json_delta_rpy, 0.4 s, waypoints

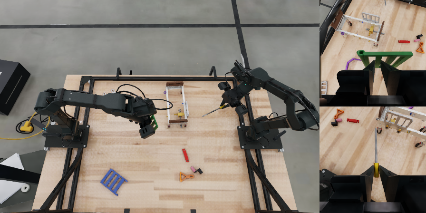R 132 -304 116, -20 45 -87, 90 44 2, 12. L 31 68 171, 17 -43 -89, -93 -36 0, 12. Camera -318 14 1017, 44 1 -90, 1 -100 0

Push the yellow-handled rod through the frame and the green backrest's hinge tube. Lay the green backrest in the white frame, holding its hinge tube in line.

{"right": {"position": {"x": 64.4, "y": 50.6, "z": -45.4}, "rotation": {"roll": 2.8, "pitch": 2.5, "yaw": -21.3}, "grip": 0.00}, "left": {"position": {"x": 48.0, "y": -34.6, "z": 7.9}, "rotation": {"roll": -1.1, "pitch": 24.5, "yaw": 37.0}, "grip": 0.00}}
